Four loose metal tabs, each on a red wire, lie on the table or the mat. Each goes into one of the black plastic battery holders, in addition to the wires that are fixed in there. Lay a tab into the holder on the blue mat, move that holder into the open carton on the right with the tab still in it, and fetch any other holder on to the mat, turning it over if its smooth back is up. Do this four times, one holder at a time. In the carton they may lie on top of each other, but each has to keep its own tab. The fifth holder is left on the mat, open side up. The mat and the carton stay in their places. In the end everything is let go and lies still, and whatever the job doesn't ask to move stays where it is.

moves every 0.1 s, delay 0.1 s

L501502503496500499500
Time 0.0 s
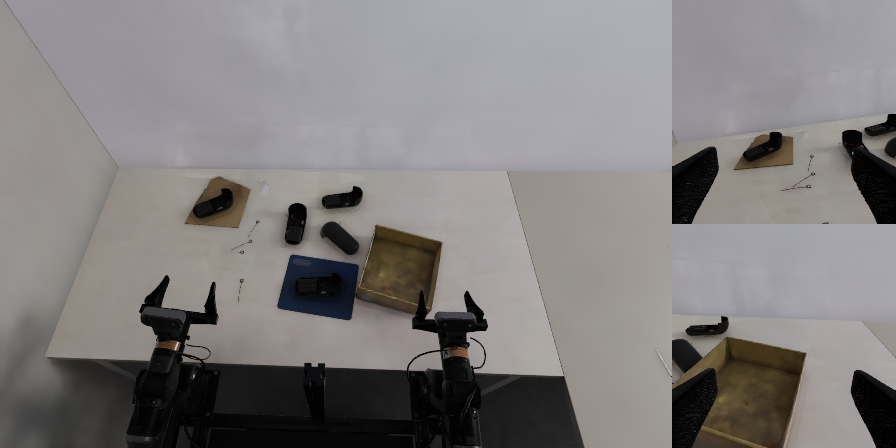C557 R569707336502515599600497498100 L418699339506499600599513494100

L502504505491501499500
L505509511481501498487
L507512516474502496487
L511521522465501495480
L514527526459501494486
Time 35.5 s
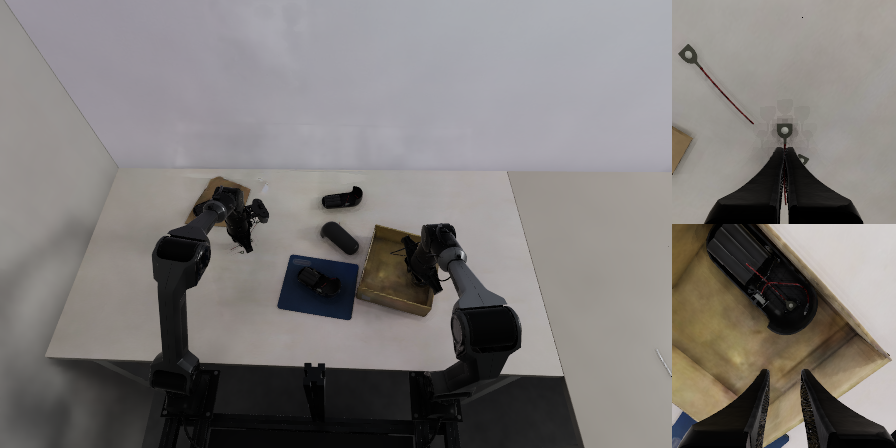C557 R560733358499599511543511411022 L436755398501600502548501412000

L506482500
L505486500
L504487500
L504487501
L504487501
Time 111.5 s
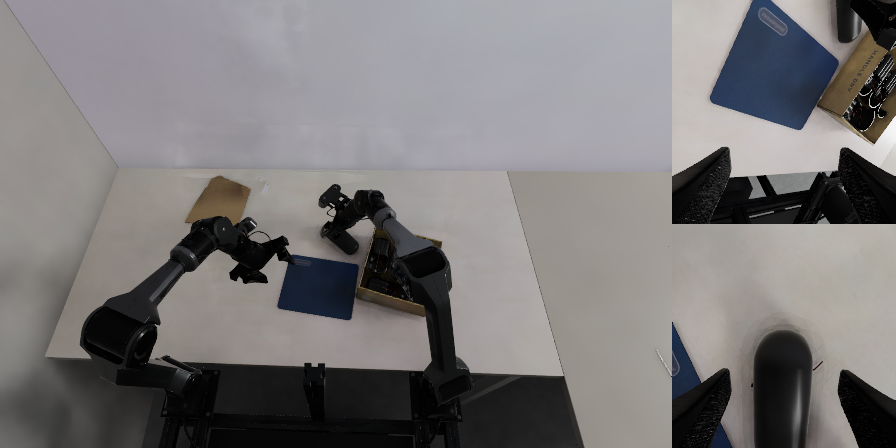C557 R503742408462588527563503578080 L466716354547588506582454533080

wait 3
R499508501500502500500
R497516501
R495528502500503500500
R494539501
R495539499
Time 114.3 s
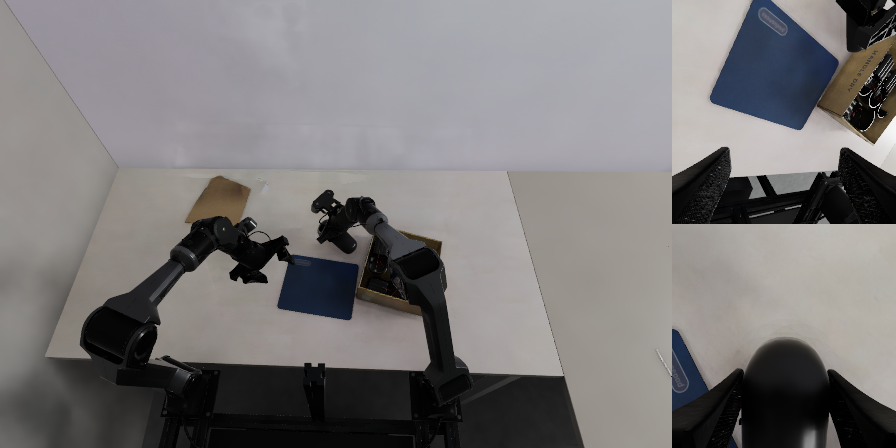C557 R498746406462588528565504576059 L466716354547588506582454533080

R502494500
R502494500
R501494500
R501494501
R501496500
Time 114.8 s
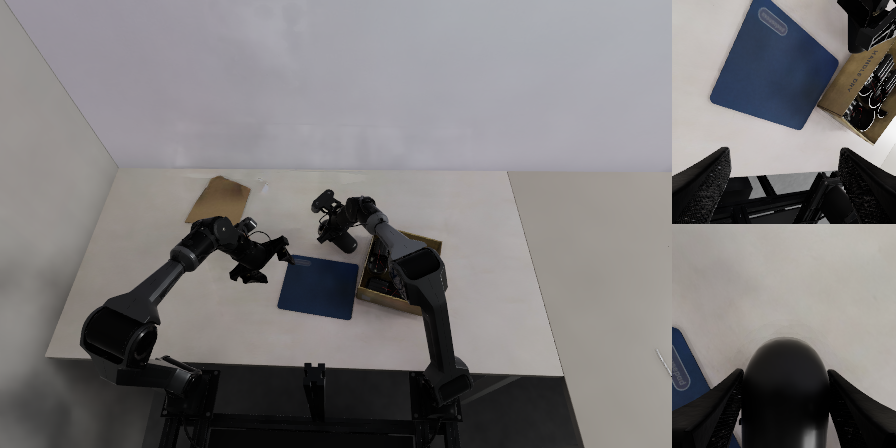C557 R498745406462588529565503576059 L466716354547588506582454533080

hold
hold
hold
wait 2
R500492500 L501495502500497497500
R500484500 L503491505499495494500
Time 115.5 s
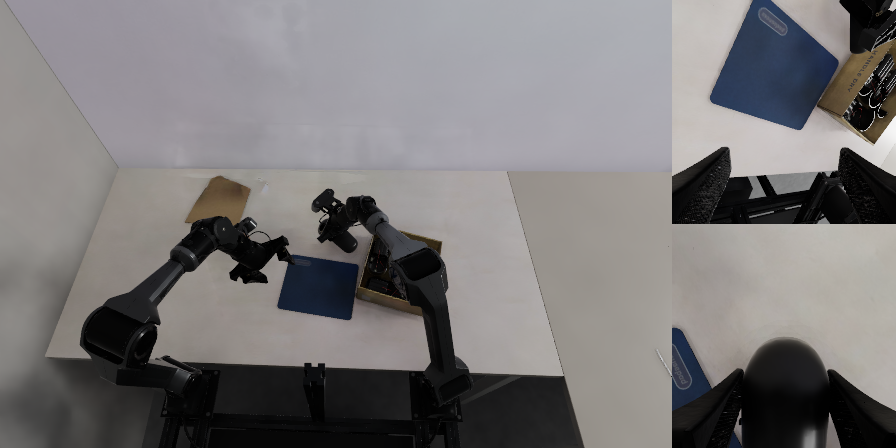C557 R498744406463588528565503576059 L466716354547588506582453533080

R498466499497505506490 L506480511498490487500
R496451498495510511490 L510470515497486481500
R494448495489519520490 L514456522496482472505
R491453492483526528490 L517447526496480467505
R489460490478529532490 L519441529495480463505
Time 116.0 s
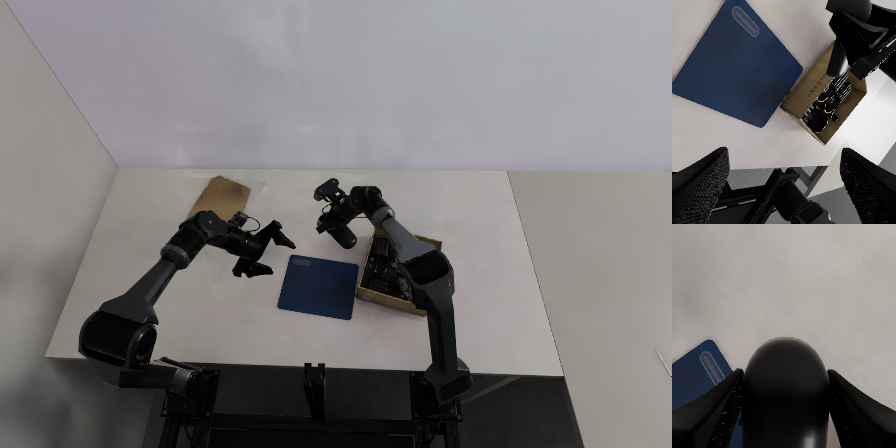C557 R498729403454585527575521563059 L469705361567572514557436552085

R489464489476529533490 L519438530495482461500
R489466487473528533490 L517442528495486464500
R489467486472527533490 L515448526496489468500
R489466487471526533490 L511463520496493476500
R489465487470525533490 L508474516497495483500
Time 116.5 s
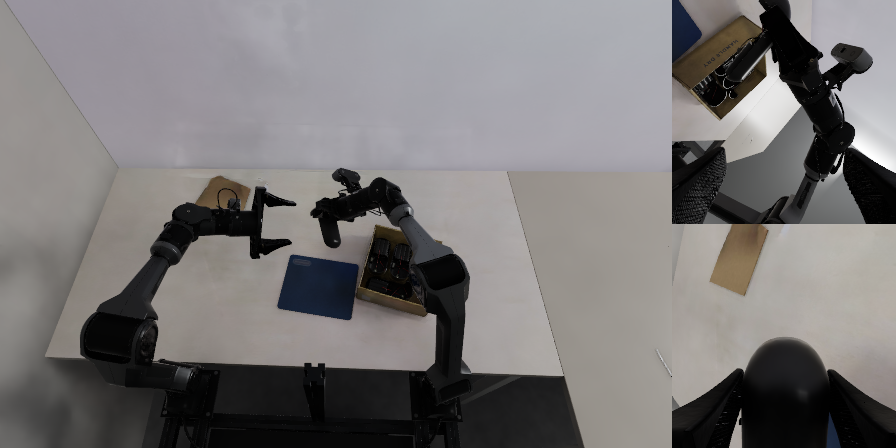C557 R495716398430568524572568515059 L477685370589536528511424565087

R489464487469523533490 L504486510499497490500
R489463487468522534490 L502494506500499495500
R489462487467520534490 L501498503
R489462488466519534490 L501501503
R491465490469515531490 L501501502
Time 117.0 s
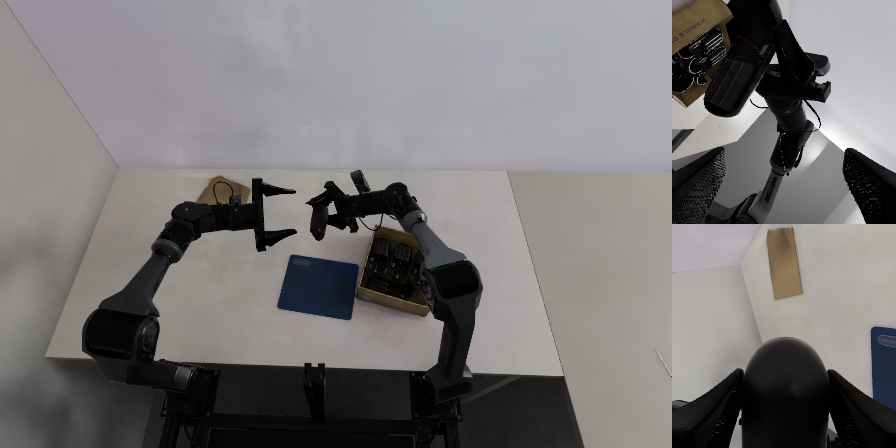C557 R491704392414544525533586462059 L478682372591529530503424565087

R493468491471513528490 L501501502
R495475494478509521490
R496480496484507516490
R498487498491504510490
R499492499496502506490
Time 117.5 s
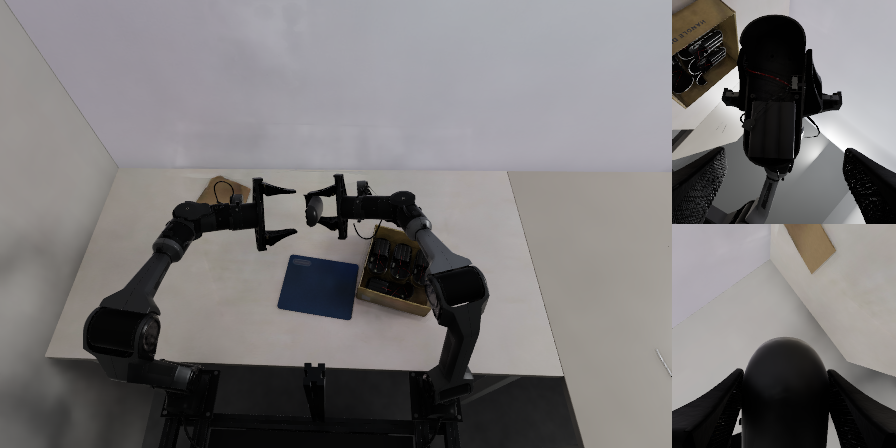C557 R488696388408528527505577436059 L478682373591529530503425566087

R499495500498500504490
R499496500499500503490
R499496500499500503490
R500497501
R500498500
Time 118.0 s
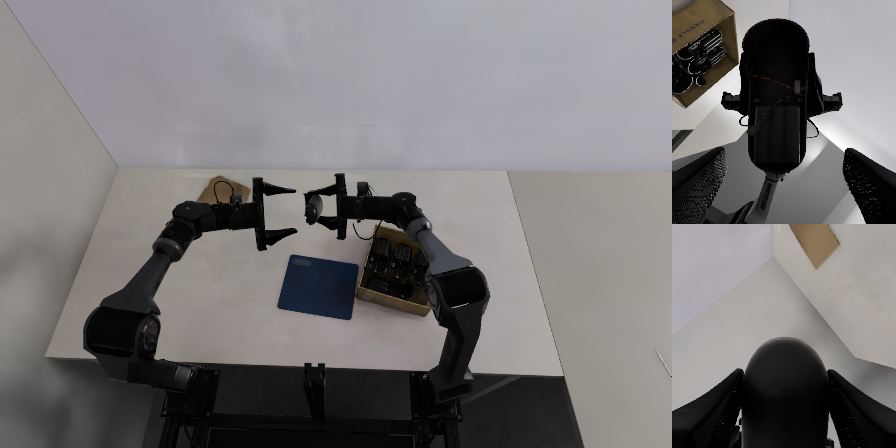C557 R488695388407526527502576435059 L478682373591529530503424565087

hold
hold
hold
hold
hold
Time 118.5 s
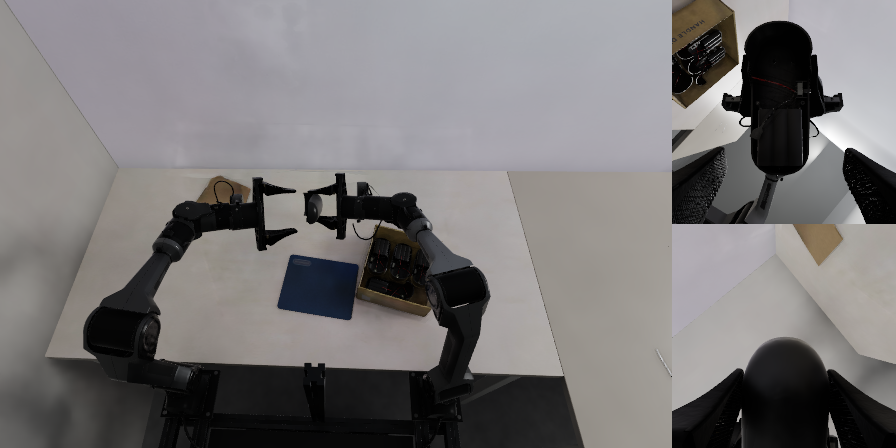C557 R488695388407525527501576435059 L478682373591529530503424565087

hold
L507503501
L513506503499500500500
L521509507
L526510510499499500500
L525509510499498500493
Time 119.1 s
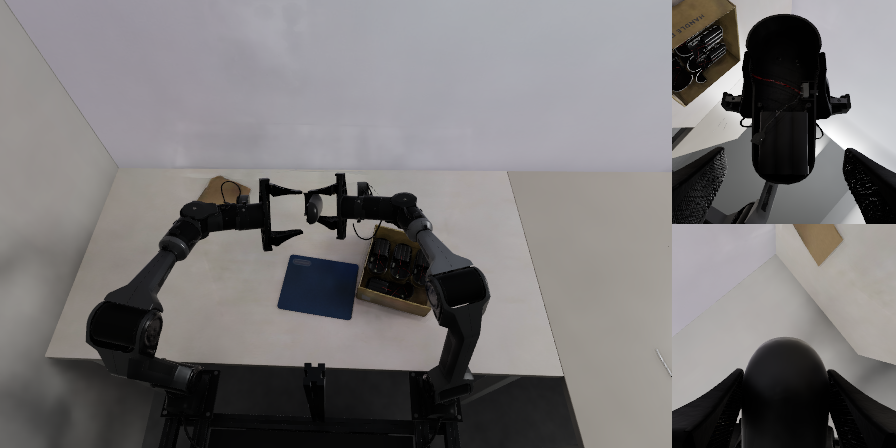C557 R488695388407525527501576435059 L484684374592529528503425567087

L521507510500498501493
L513504507500498501480
L506501505501498501483
L502500503500499500492
L500500502
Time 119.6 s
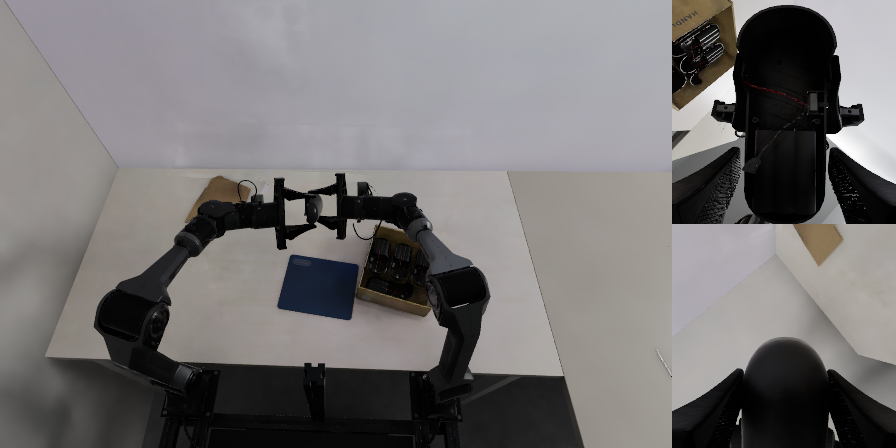C557 R488695388407525527501576435059 L489686376591529528503426567064

hold
hold
L500500501500499501491
L500500501500499501491
L500500501500499500480
L500500501501499500483
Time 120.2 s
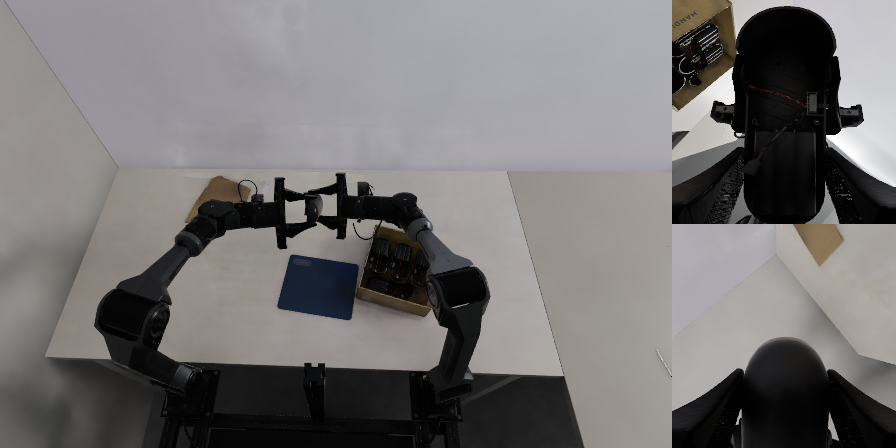C557 R488695388407525527501576435059 L489686376591529528503426567057

L500500501500499500484
L500500500500499500484
L500500500500500500484
hold
R499500500500500500514
hold
R499499500500500500517
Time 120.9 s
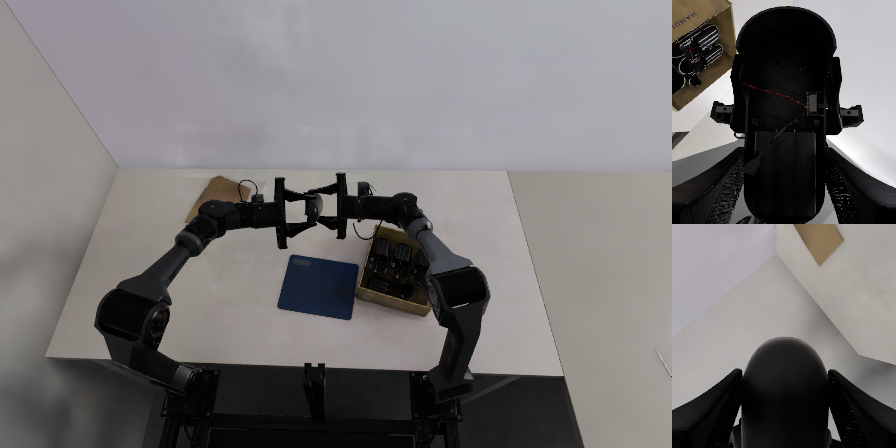C557 R488695388407525527501576435071 L489686377591530530503426567057

R499499500500500500508
R507498498 L500500498
R515496496 L500500498
R533501495497502499500
R549504495496505499500 L500500498
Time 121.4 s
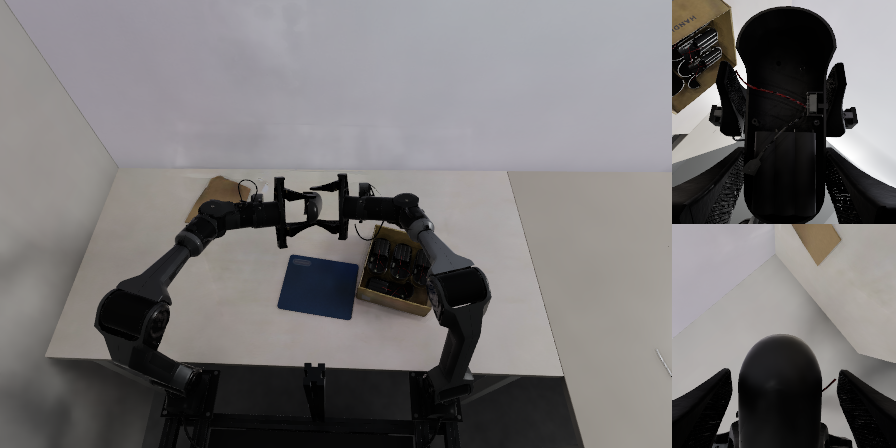C557 R492695388407525527500574433078 L489686377591530530503426567057

R554522500490510498500
R553539506486514497500
R546548509485515497500 L501505497500502504490
R541549511485516497500 L501509495500504508490
R531540511488513497500 L502520491500508517490
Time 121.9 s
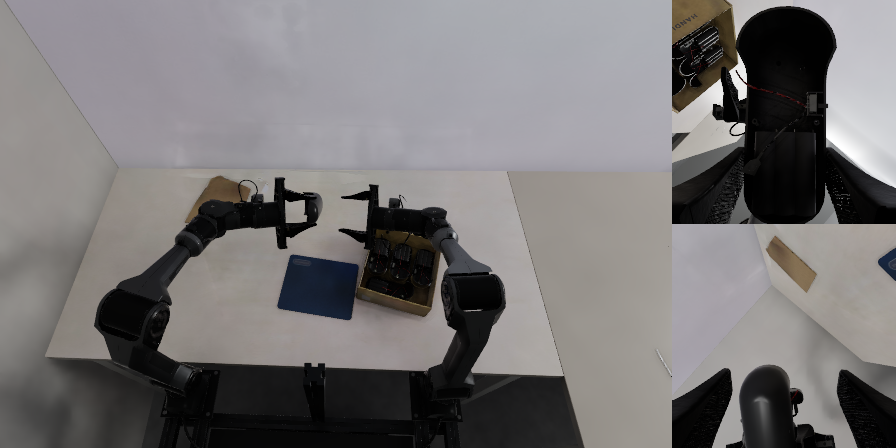C557 R512709388413533537490561422078 L489687376591532528505426567057

R524530511491511498500 L504528487499512524490
R515516508496507499500 L505539483500516533490
R509507505498504500500 L504547482501517540490
R505503504 L502550481504516544490
R504502503 L501550482506514546490
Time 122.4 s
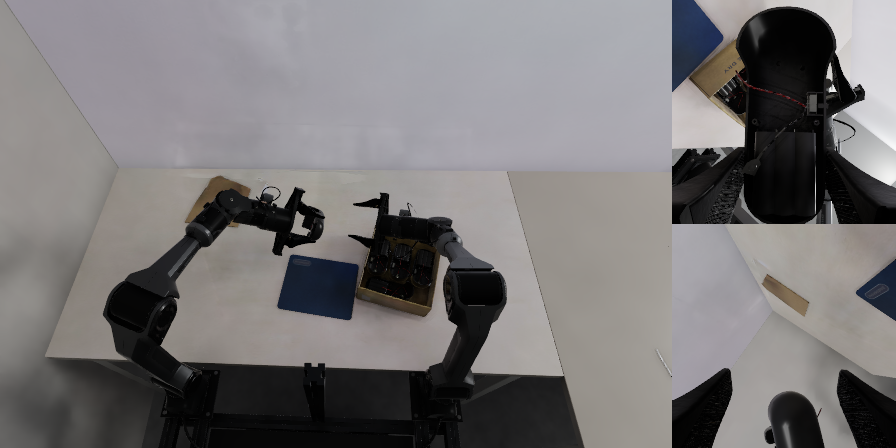C557 R516716389417537541485556418078 L490700369573568510550437560057

R504501503 L500548485509512546490
R504501503 L499547487513510546490
R504501503 L498545489518509545490
R503501502 L499542491521509543490
R501501501 L499540494525509540490
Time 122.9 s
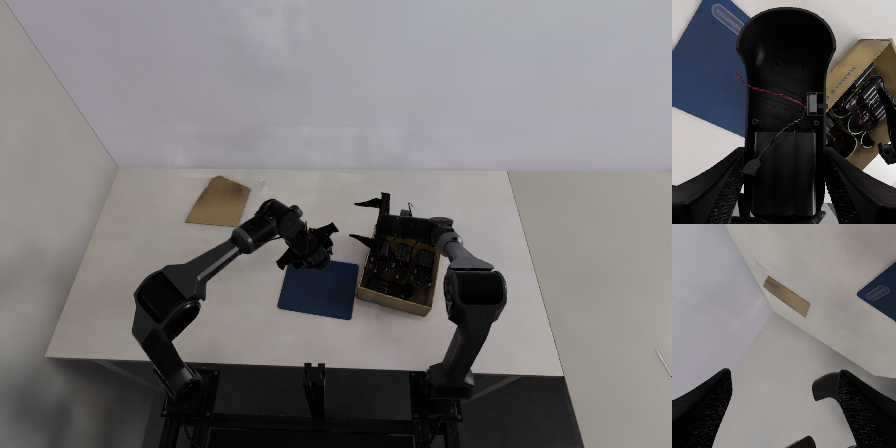C557 R517716390417537542484555418078 L490717360520597514589476539057

L500539495528509538490
L500543499525509530490
L500549500521508523490
L499551503514505513490
L502549505509503506490
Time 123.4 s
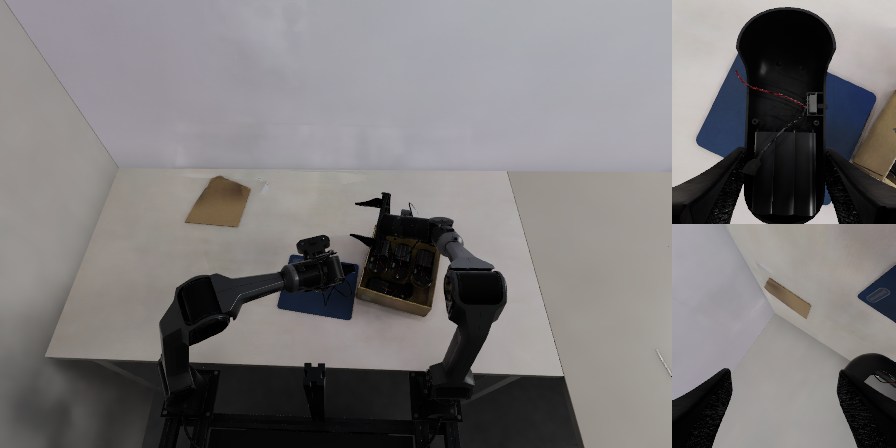C557 R518716390417537542484556419078 L490734357483590540596507526057

L505547506505502500490
L506546505503502499490
L505538504502502498490
L505530504502502498490
L504521505502502498490
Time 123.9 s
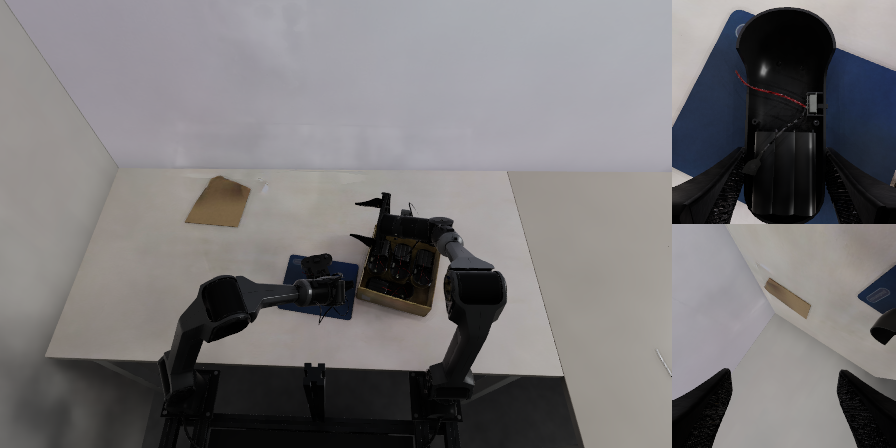C557 R518716390417537542484556419078 L490752357482589542596507525057

L504516505502502499490
L503510505
L502505505
L502502504
L502502504
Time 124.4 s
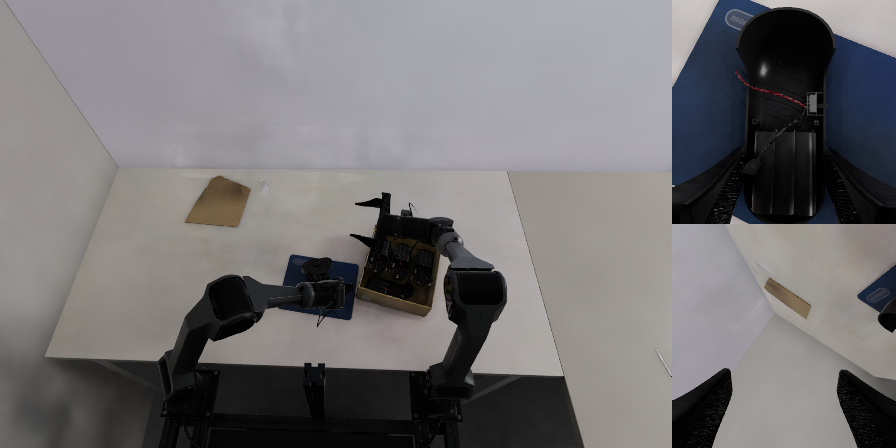C557 R518717390417537542484556419078 L491755357483589542597507525057

L502502504
L502502504
L502502503
L501502502
hold
hold
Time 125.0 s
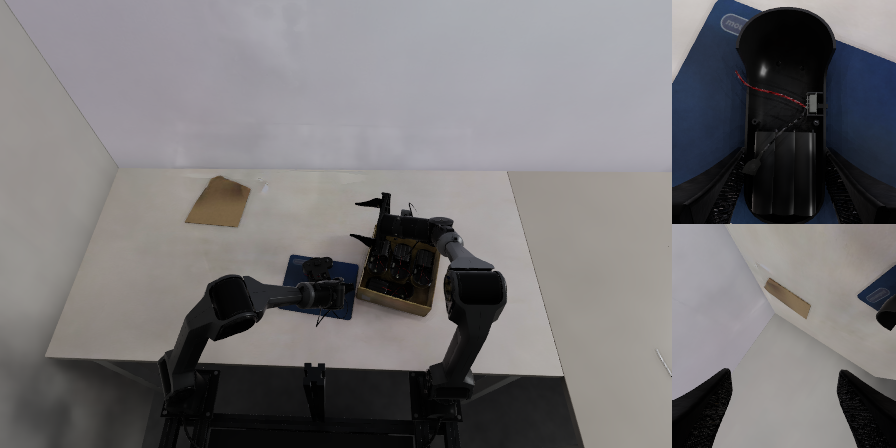C557 R518717390417537542484556419078 L491755358484588544597506524057

hold
hold
L500500500500500500514
hold
L499500500500500500513
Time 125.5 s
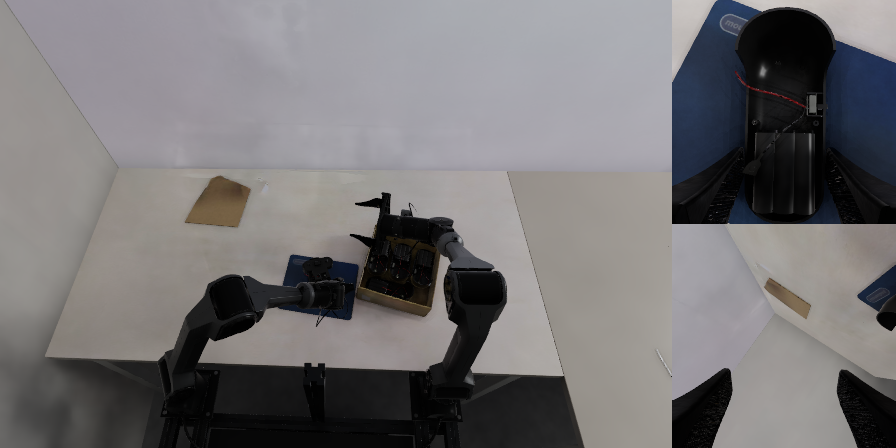C557 R518717390417537542484556419078 L491756358484589544597505524069

L499498500
L500489500
L500480500
L492462493501500498500
L485447487502501496500
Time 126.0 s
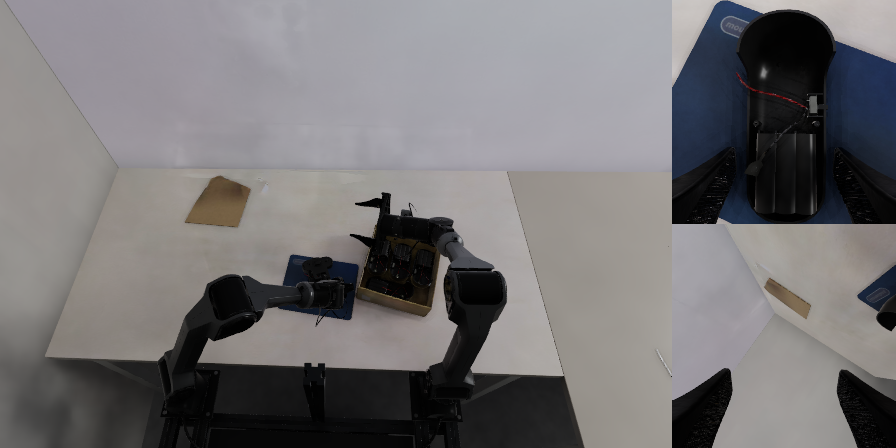C557 R518717390417537542484556419078 L490752358485588544597505523072

L474446476503502493500
L466452468503504491500
L470467471502503491500
L480476479503503491500
L493486489502502494500
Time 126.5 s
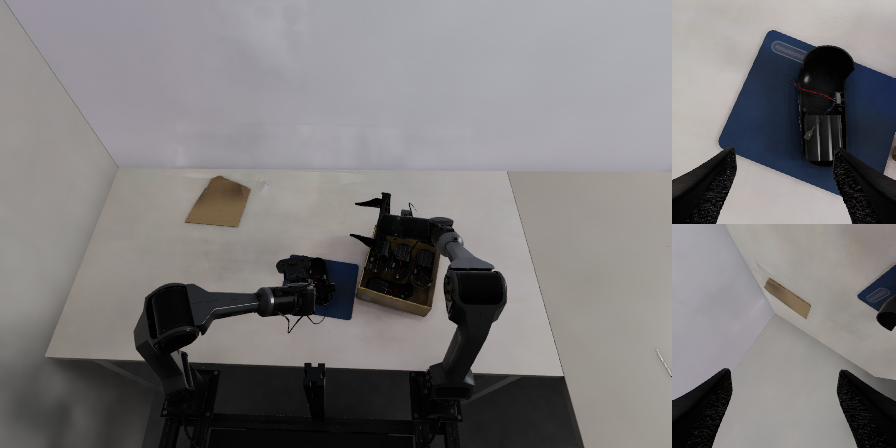C557 R518717390417537542484556419078 L478735349494588548598496520072

L499492495501502496500
L502495498501501497500
L503496498
L503496499
L503495499
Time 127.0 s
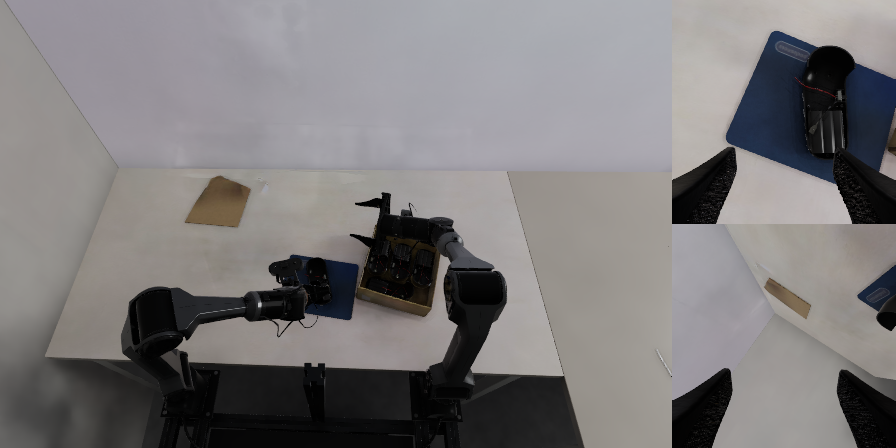C557 R518717390417537542484556419078 L477734348497587549598493519072

L502496499
L502497499
hold
hold
hold
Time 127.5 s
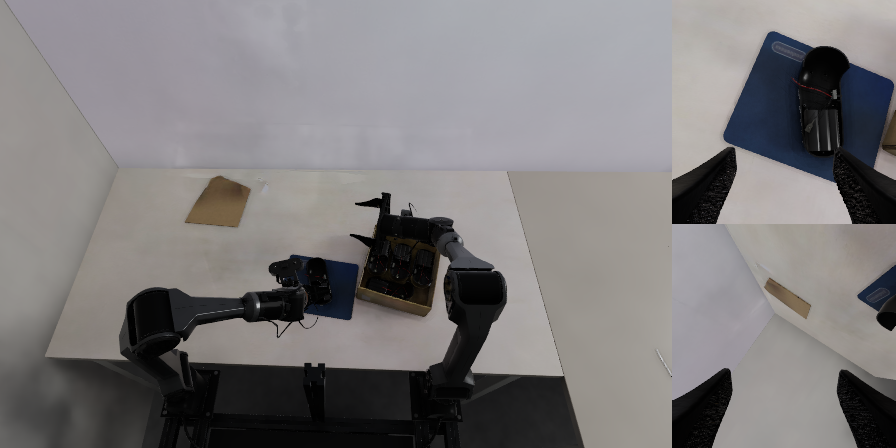C557 R518717390417537542484556419078 L478733347498587549598492519072

hold
hold
hold
hold
hold
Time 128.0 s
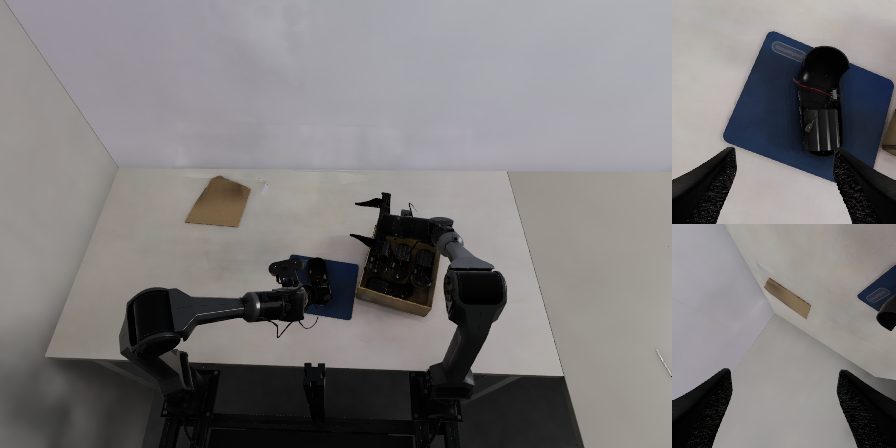C557 R518717390417537542484556419078 L478733347498587549598492519072

hold
hold
hold
hold
hold
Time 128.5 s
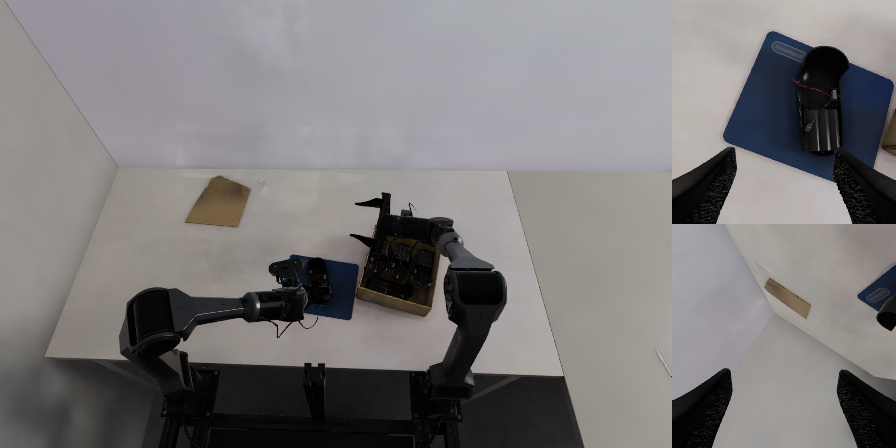C557 R518717390417537542484556419078 L478733347498587549598492519072

done
